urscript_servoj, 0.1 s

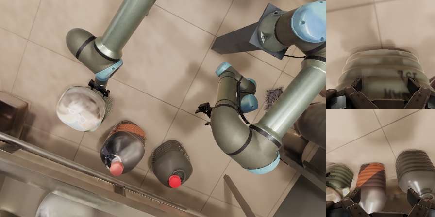R joints 256 -6 127 -255 -99 9, -479 -282 458, -62 30 -72, -43 -90 0, 88. L joints 253 28 57 -211 -86 -6, -664 346 126, -58 9 -81, -16 -99 0, 87. Camera -314 85 1531, -18 -14 -97, 43 -90 5
servoj([4.4632, -0.1085, 2.2238, -4.4461, -1.7215, 0.1590]) # right
rq_move(0) # right
servoj([4.4152, 0.4812, 0.9983, -3.6826, -1.5029, -0.1007]) # left
rq_move(1) # left

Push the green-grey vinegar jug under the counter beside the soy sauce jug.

servoj([4.4152, 0.4694, 0.9930, -3.6819, -1.5026, -0.1012]) # left
rq_move(2) # left
